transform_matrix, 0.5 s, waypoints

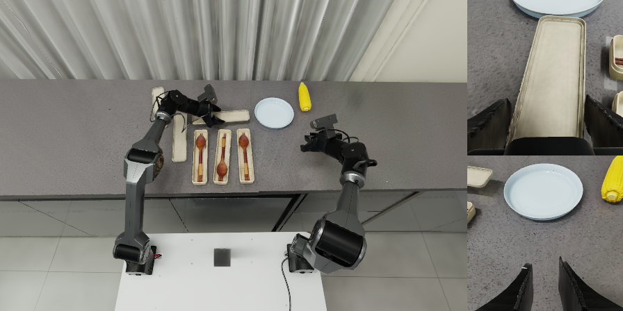R 345 -307 136, 73 28 -62, 35 -94 0, 16. L 515 11 44, 20 -75 -63, -97 -24 -3, 59. Camera -134 -23 826, 51 -2 -86, -1 -100 2
right matrix: 0.580 0.352 0.734 0.345 0.216 -0.936 0.278 -0.307 0.785 -0.003 -0.619 0.136; gripper: 0.016
left matrix: 0.129 -0.971 0.200 0.515 -0.617 -0.237 -0.751 0.011 0.777 -0.027 -0.630 0.044; gripper: 0.059

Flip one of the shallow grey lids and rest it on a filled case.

right matrix: 0.580 0.353 0.734 0.345 0.217 -0.936 0.278 -0.307 0.785 -0.002 -0.619 0.136; gripper: 0.015
left matrix: 0.121 -0.969 0.216 0.515 -0.612 -0.244 -0.753 0.008 0.782 -0.042 -0.622 0.052; gripper: 0.045
